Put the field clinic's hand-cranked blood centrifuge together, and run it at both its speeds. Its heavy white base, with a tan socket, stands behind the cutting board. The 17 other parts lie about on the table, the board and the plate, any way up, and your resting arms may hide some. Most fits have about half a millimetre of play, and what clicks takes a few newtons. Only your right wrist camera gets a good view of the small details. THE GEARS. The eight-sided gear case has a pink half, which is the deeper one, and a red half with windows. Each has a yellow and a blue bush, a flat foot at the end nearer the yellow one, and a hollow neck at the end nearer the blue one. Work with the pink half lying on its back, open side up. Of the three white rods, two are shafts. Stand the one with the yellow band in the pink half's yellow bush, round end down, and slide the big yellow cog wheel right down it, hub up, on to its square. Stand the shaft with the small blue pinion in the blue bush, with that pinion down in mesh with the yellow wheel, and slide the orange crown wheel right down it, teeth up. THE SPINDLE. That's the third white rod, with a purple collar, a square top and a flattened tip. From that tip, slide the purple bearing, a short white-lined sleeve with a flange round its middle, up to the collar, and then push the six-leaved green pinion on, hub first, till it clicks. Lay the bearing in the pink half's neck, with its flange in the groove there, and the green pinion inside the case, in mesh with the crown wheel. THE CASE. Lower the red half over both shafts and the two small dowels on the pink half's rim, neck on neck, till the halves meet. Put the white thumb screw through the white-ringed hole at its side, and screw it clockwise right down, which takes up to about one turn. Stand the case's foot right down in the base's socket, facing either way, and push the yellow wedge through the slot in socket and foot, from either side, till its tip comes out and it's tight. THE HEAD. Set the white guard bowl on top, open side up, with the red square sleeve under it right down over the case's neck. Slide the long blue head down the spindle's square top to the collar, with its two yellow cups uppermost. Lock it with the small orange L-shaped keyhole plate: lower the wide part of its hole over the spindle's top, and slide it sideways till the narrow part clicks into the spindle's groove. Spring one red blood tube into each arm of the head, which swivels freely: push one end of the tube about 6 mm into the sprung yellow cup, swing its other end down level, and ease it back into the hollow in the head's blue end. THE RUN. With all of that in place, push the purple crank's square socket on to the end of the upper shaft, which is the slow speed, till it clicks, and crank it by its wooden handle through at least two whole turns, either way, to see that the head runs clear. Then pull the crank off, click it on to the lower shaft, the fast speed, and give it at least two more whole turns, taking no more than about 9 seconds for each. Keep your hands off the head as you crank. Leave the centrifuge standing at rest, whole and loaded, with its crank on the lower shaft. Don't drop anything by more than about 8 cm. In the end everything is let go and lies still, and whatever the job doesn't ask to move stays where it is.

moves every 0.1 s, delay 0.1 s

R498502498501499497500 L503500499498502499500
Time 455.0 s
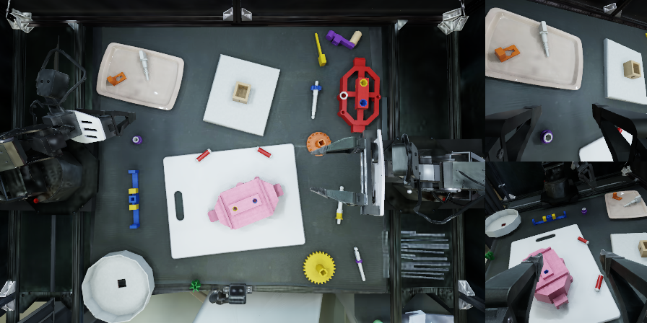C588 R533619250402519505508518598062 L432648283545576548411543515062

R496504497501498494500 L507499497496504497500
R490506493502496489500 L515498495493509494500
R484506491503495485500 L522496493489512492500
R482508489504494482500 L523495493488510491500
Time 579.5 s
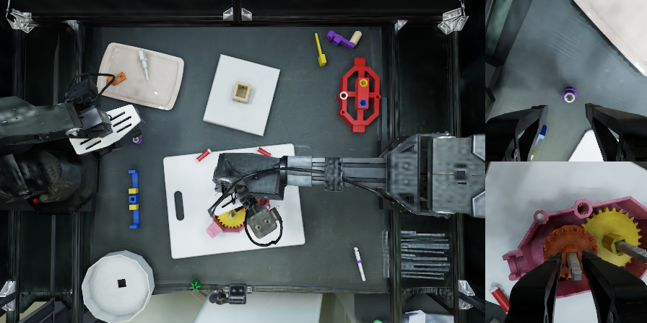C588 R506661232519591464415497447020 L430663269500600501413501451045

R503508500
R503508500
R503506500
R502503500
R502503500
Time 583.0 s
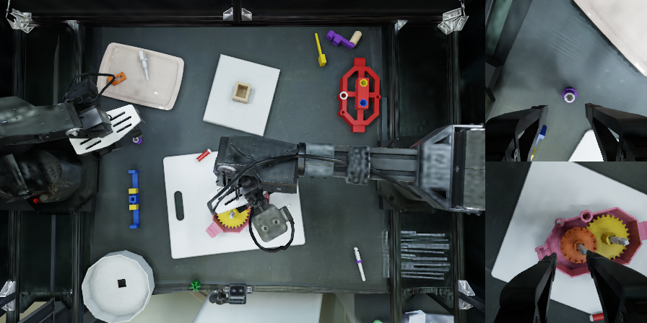C588 R514641232523587457412500452031 L430663269500600501413501451045

R522483489496505501500
R523487488497504501500
R528491485497504501500
R534490480496504501500
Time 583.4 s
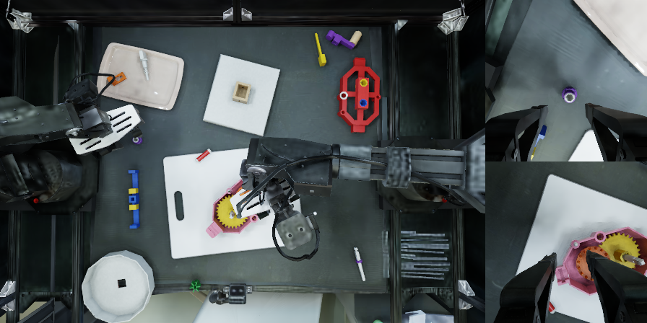C588 R522639229523585453410500456031 L430663269500600501413501451045

R523491484497503501500
R524494484497503501500
R528497484497504501500
R534498480497504501500
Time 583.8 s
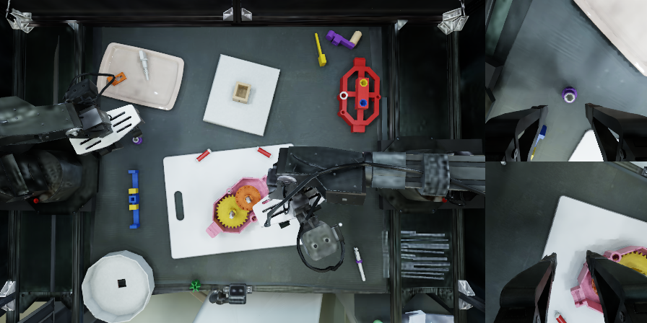C588 R534639223522583449409499459031 L430663269500600501413501451045

R523497485497503501500
R523499485497503500500
R527502484497504500500
R533504480497504500500
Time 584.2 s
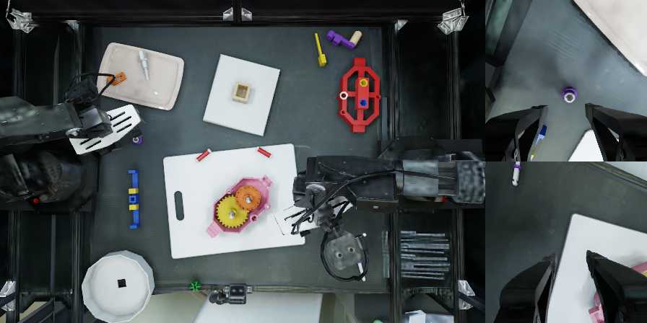C588 R543640218521582446407499462031 L430663269500600501413501451045

R524502486497503500500
R523504486497503500500
R527506484497504499500
R532509481496504499500
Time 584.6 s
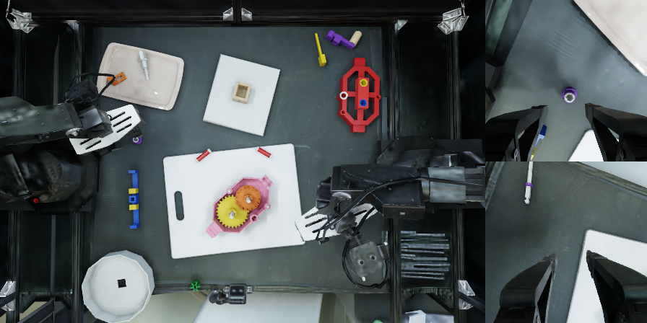C588 R554644213520580443406499466031 L430663269500600501413501451045

R522506485497503500500
R521508486497503500500
R525511485496504499500
R530515482496504499500
